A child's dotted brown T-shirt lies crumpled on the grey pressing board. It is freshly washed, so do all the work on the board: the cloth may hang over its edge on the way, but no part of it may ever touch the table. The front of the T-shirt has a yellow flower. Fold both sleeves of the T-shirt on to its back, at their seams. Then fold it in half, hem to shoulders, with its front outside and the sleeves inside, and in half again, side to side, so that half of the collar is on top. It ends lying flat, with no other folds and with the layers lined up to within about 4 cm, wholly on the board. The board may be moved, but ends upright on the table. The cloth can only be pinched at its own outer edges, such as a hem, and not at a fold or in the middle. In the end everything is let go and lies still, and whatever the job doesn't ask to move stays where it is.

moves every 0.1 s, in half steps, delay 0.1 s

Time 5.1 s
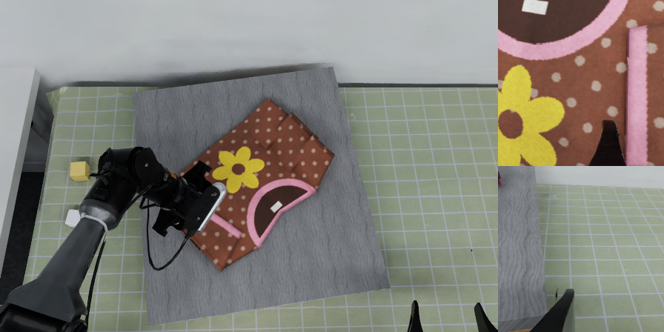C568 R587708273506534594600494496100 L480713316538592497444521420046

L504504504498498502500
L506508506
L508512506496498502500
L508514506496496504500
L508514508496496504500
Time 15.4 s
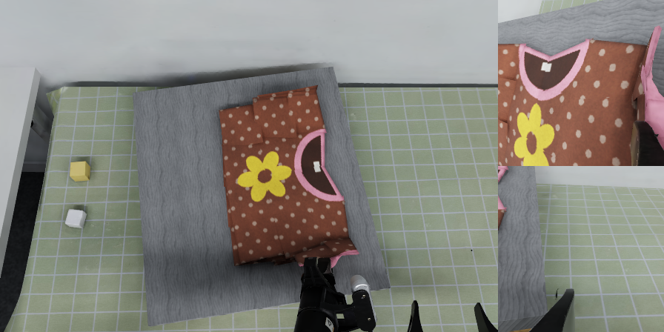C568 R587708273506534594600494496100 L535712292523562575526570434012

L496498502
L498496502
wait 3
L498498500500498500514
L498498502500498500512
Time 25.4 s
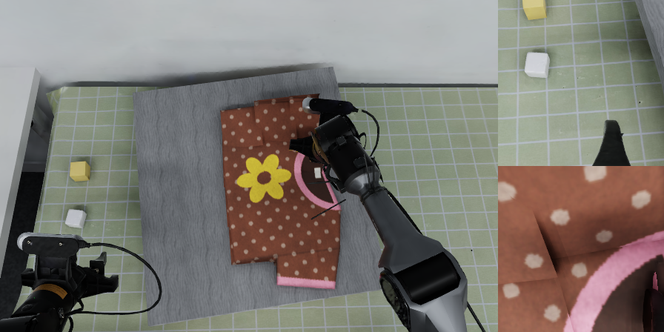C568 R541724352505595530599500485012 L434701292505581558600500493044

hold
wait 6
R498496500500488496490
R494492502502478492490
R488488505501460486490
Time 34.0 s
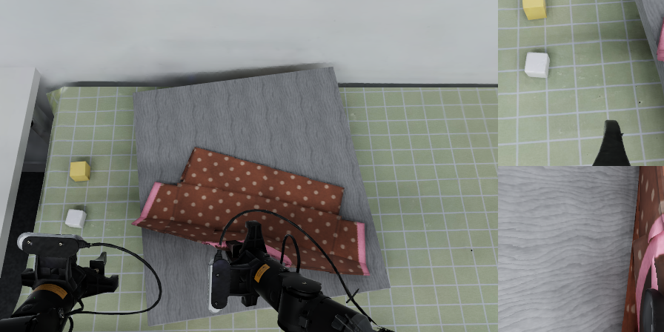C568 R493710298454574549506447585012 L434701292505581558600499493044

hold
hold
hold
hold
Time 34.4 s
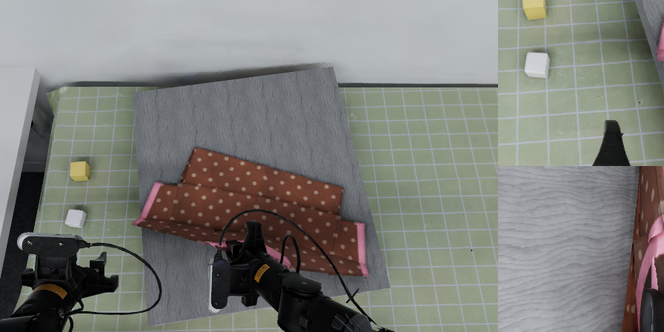C568 R493710298454574549506447585012 L434701292505581558600499493044

hold
hold
R500500500500500500514
R500500500500500500511
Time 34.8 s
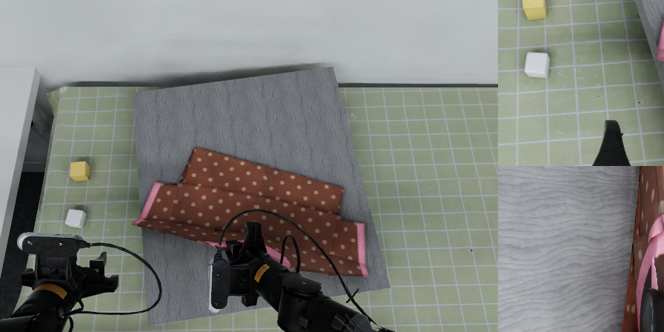C568 R493710298454574549506447585013 L434701292505581558600499493044

R500500500500500500508
hold
hold
hold
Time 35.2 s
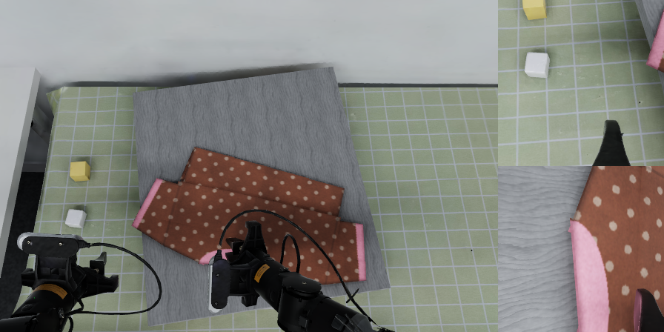C568 R493710298454574549506447585022 L434701292505581558600499493044

R500500500500500500522
R500500500500500500522
R500500500500500500510
hold
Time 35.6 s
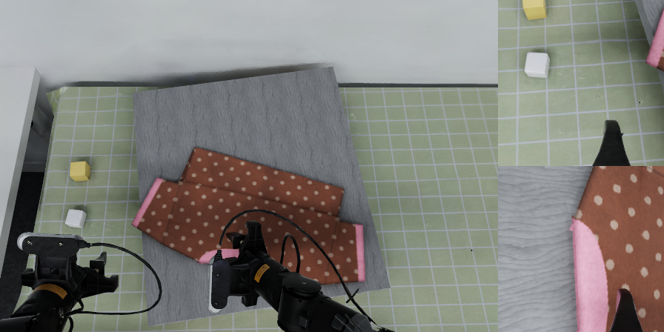C568 R493710298454574549506447585043 L434701292505581558600499493044

hold
hold
R504496490
R507494478
R514488463
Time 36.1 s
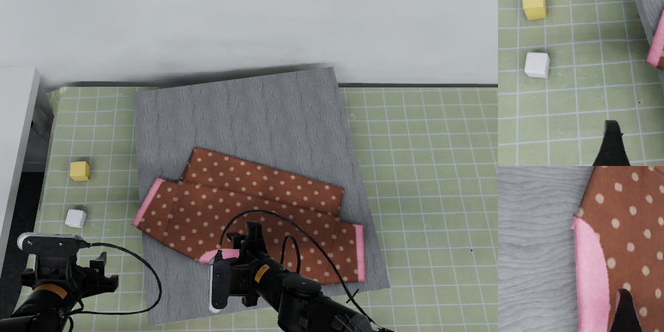C568 R493711298454574549506448585043 L434701292505581558600499493044

R518478451
R537482470496516500500 L508504510500504498500
R554492491492530502500 L517506521500510496500
R578498508486548503500 L530508535502516494500
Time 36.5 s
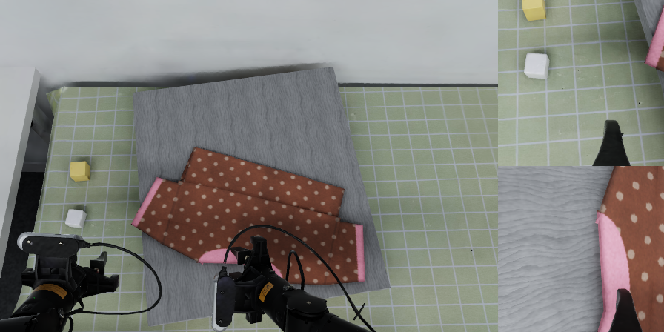C568 R496709291455575549508449586043 L434701293505581559600499492044

R597498514484560505500 L538514544502520492500
R609494517486568507500 L540516552502520492500
R615490519488574509500 L543514554504520492500
R617490521494574510500 L541514556504520494500
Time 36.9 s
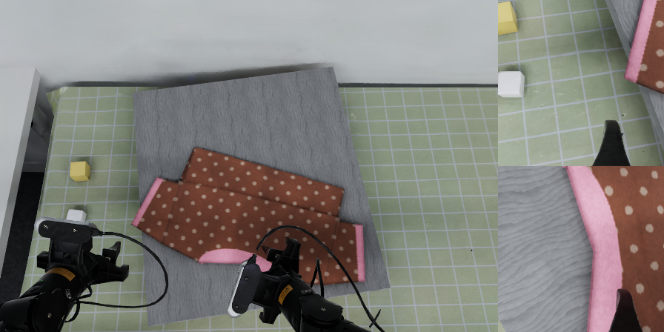C568 R510710293469578554536457583043 L439704299515581557598495482044

R617490519499574512500 L539516556504518494500
R617490517505574514500 L535516554504516494500
R615490517509574516500 L532514553506514494500
R615494517513574517500 L530512553506512496500
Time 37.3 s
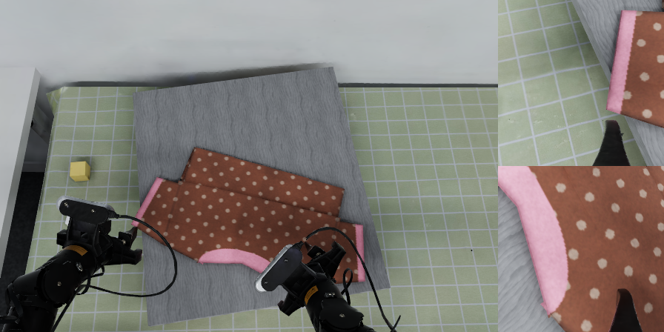C568 R527709295487578562569462562043 L445709307523580555596491473044

R615496515517572519500 L528510551504510498500
R613510513521570521500 L524518549504508498500
R609520511525568523500 L520530547502508500500
R595524510527558521500 L516540541502506500500
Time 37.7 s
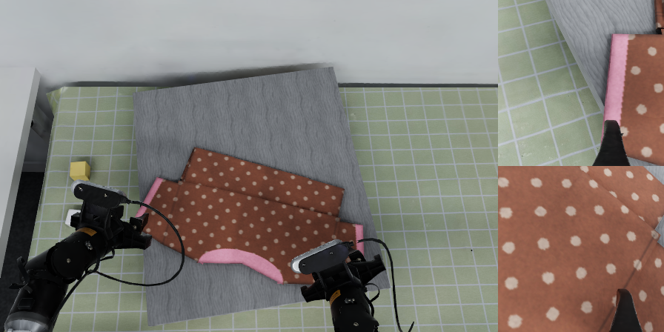C568 R544712297504572569590468528043 L448712315527579555594490468044

R580522508527550519500 L514544535
R552510508518532509500 L509528524
R530500507510516504500 L507514512
R516494505506506498500 L508506502
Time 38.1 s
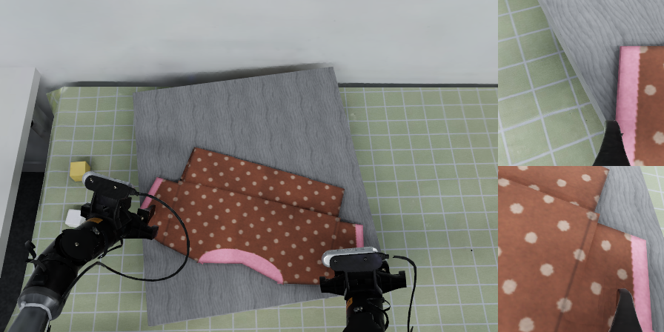C568 R554716297514566574597477502043 L449718320528578556594491467044

R514494503504504496500 L508504498
R512494503504504496500 L508504498
R512494503502504496500 L506504498
R510494504502504496500 L504504498
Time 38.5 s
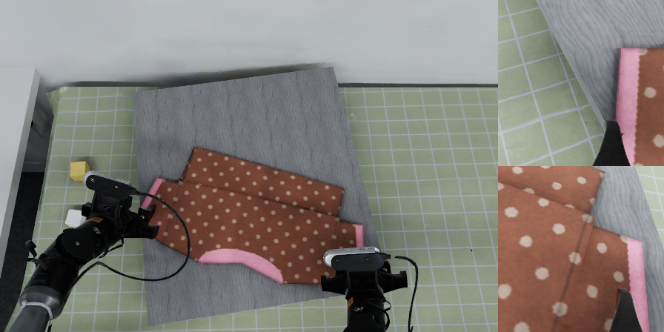C568 R555716298515565575597477501043 L450718320528578556594491467044

R508496502 L504504498
R504498502 L504502498
hold
hold
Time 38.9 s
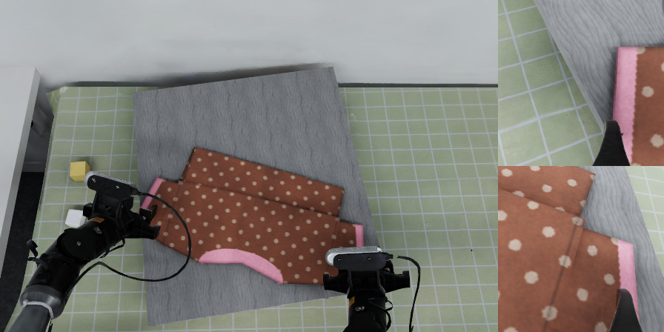C568 R556715298517564575597475499043 L450718320528578555594490466044

hold
R502506508500502500500 L501508512500504502500
R507512516500504500500 L501516526500506502500
R507518520500506500500 L500518538500508502500
R503518520500506502500 L498512542504508500500
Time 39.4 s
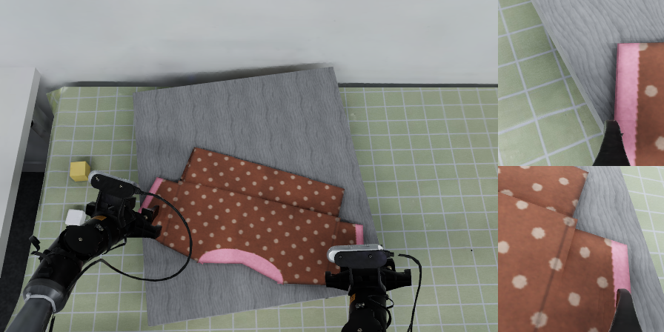C568 R558716299520564574596473497043 L451721322529580553593490464044

R497518518500504504500 L498508540504506500500
R495514516500502506500 L495504532
R493514512500500506500 L495504524
R490514508500500506500 L495504518502502500500
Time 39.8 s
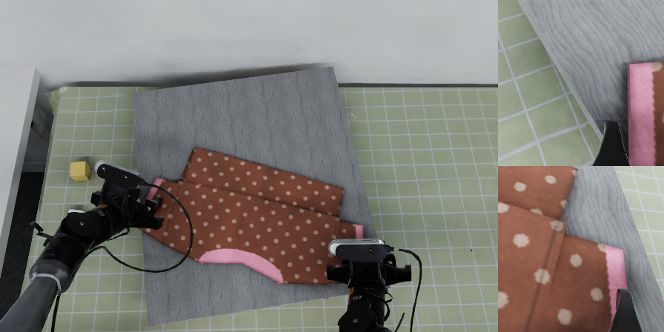C568 R559719302523563574596472494043 L451724327531579552591490461044

R490516506500500506500 L495506516
R492514504 L495504514
R492516502 L495504512
R492520500 L494510508
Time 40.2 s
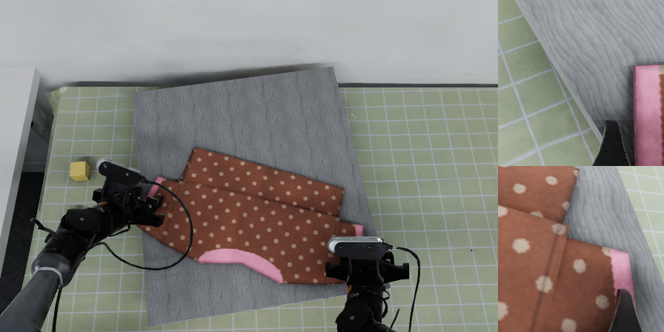C568 R559721303523563574596473493043 L452726328532579552591490460044

R494518498 L494508506
R496512498 L494508504
R496508496 L494504500
R496508496 L494502500
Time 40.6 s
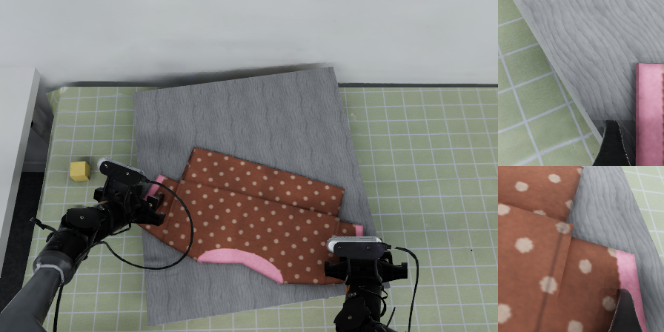C568 R559722304523563574596473493043 L452727329532579553591490460044

R496508496 L494502502
R496508496 L494502500
R496506496 L494500500
R498506498 L494500500
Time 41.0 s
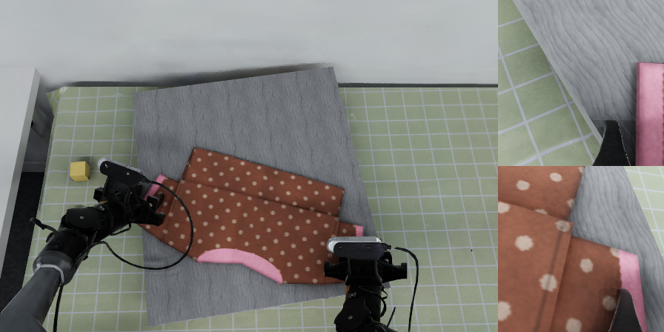C568 R559722304522563574596474493043 L452727329532579553591490459044

R498504498 L494500500
R498504498
R500504498
R500504498
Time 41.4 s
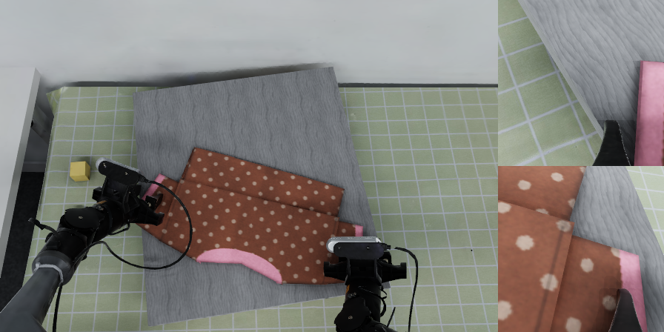C568 R558722304522563574597475493043 L451727329532579553591490460044

R500504498
hold
hold
hold
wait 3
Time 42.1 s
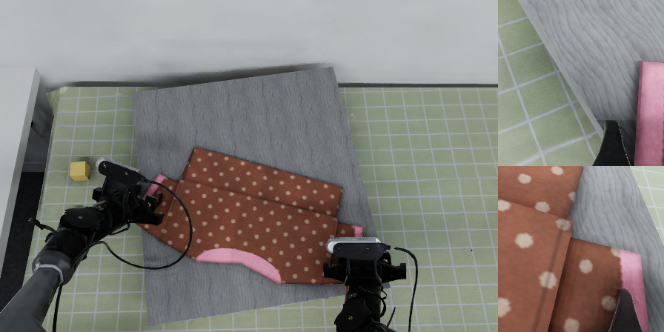C568 R558723303521564574597475494043 L451727329532579553591490460044

hold
R500498500 L496496502
R498496500 L492492504
R496494500 L490488504
R496494500 L492486506
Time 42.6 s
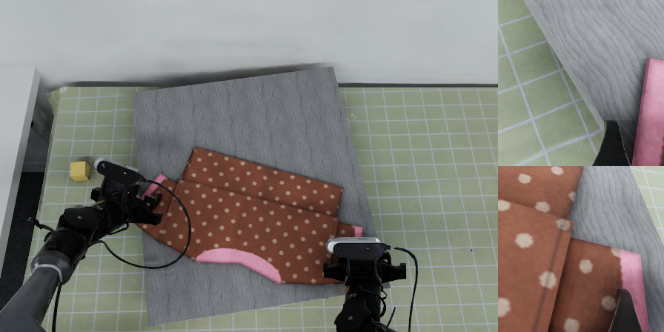C568 R558723303521564574597475494043 L450727329531579553591491461044

R498494500 L498486506
R498494502 L502486506
R498494502 L506488506
R500494502 L506488506
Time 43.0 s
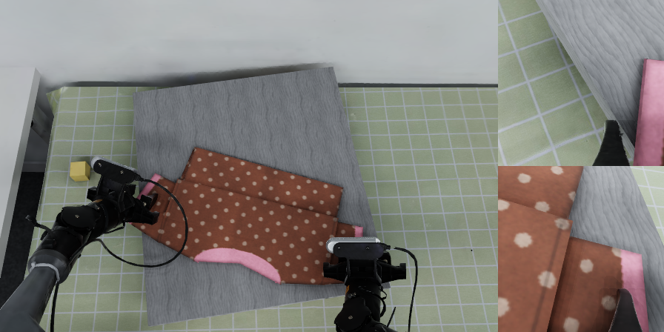C568 R558723303522564574597475494043 L448727329530580552592491461044

R500494502 L506486506
R500494502 L506486506
R500494502 L506488504
R500494502 L504492504
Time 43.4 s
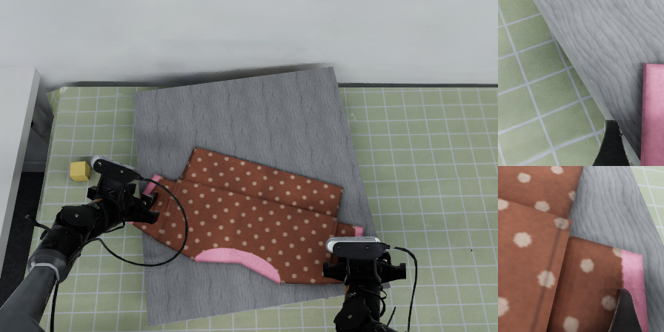C568 R558723303522564573597475494043 L449726330530579552591491461044

R500496502 L504494502
R500496502 L502494502
R500496502 L502496500
hold
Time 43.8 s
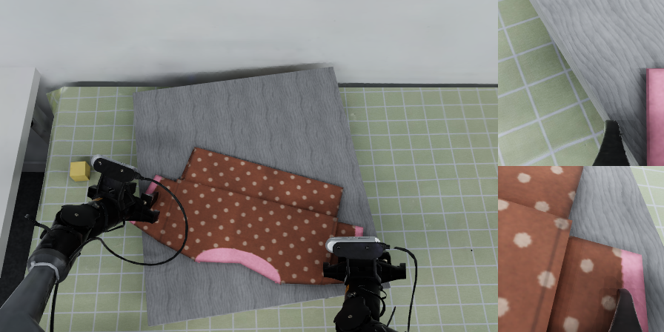C568 R558723303522564573596475493043 L449726330531579553591491460044

hold
hold
hold
hold
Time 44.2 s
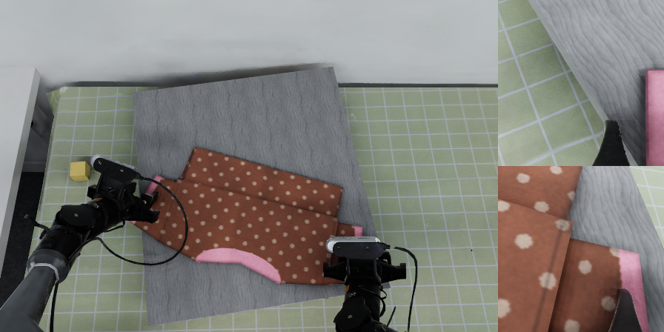C568 R558723303522564573596474493043 L449725330531579553591491460044

hold
R498502500500500500493 L500500500500500498484
R500506500500500500493 L500500500500500500484
R496506500500500500485 L500500500500502500484
R492506500500500500488 L500502500500500500491
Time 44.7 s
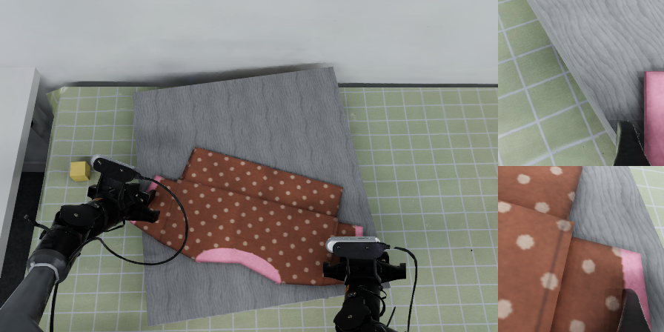C568 R558723303522564574597475493034 L449725330531579553591490460026

R492506500500500500490 L498500500500500500484
R496506500500500500495 L498500500500500500488
R498506500500500500484 L498502500500500500487
R500506500500500498486 L498502500500500500488
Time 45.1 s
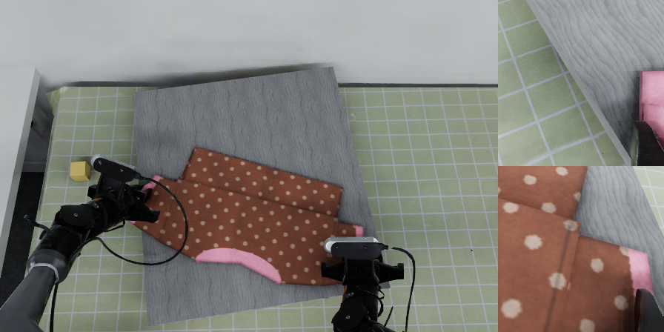C568 R557723303522564574597475493018 L449725330532579553591490460012

R500506500500500498494 L500500500500500500489
R500504500 L500502500500500500489
R500504502
hold
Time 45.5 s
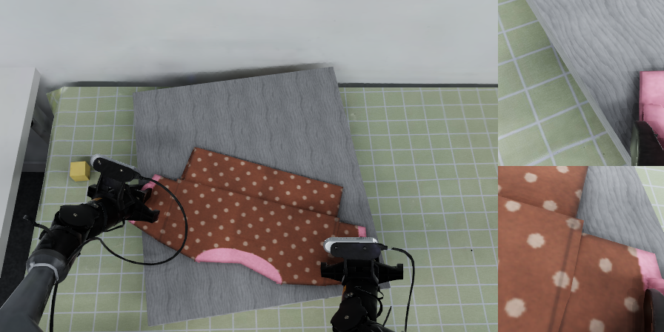C568 R557723303522564574597475493012 L449725330532579553591491460012

R500502500500500500488
hold
hold
hold
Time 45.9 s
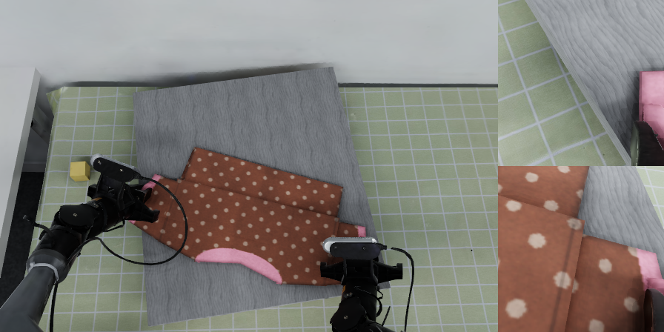C568 R557723303522564574597475493012 L449725330532578553591491460012

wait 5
R496484506494502496490 L504484500490496492490
R490466510488504495490 L508468502481492485490
R483442517477504489490 L512444503469486475490
R481426521473506489490 L516428505463482472490
R483412529475504485490 L512418503465480470490
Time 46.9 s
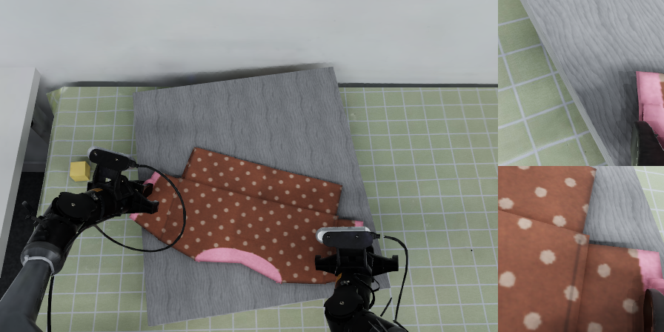C568 R554718306526568569595471494012 L451719331537580547591478466012

R488408533481502483490 L510416502469480471490
R494402544493494478490 L502410502485484477490
R499400554501486476490 L496402504499484482490
R501394564509482472490 L492394506509486486490
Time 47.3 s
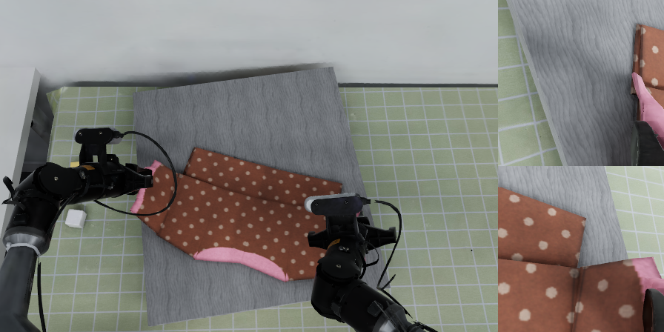C568 R551702313532570564592462496012 L453705332546580539589458481012

R501390570515478469490 L492382510515484487490
R500388578518478465490 L491380514517484487490
R500388582518478463490 L493380518517484485490
R498390586518480459490 L491384522517486483490
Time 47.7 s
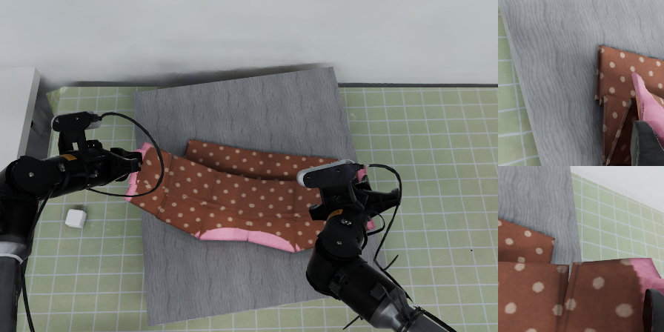C568 R550686324534560573585447503012 L452688334548574548587454484012

R496390588518482457490 L493384526517486483490
R496390590520482455490 L493386526515486483490
R496390590520482455490 L493386526515486483490
R496390590520482455490 L491388528513486481490
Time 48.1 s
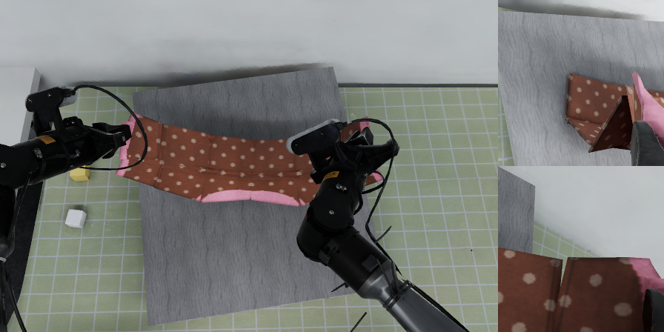C568 R549670339539544581570429505012 L451671338550565558584448487012

R490388591520480457490 L492392532513488481490
R488386589522478457490 L490396537513486481490
R486384587524476457490 L490394539515486481490
R484382587524476457490 L490392541515484481490
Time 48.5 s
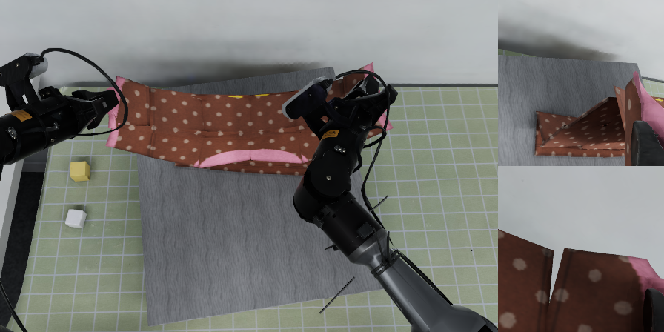C568 R548654353539526588551414502012 L449653344551556566580441488012

R484380585524478457490 L490390541515484479490
R484380583524478457490 L490392541515484479490
R484380579524478457490 L488394541515484481490
R487394567520480461490 L488408535515486483490
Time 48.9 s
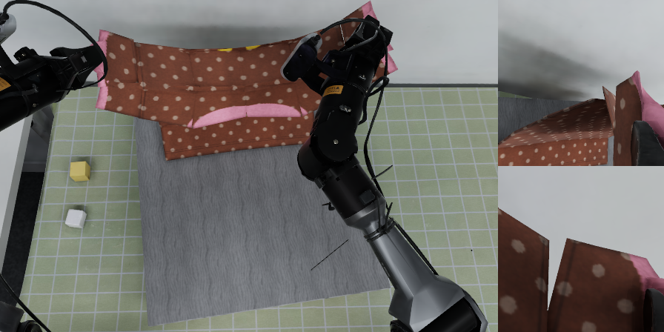C568 R545637369533507594531405496012 L448635351551544574574434489012

R489408555518482467490 L487424531515488485490
R492440532511486479490 L489456519510492492490
R493466512506490490490 L490478510504494496490
R494480502504494496490 L492492506
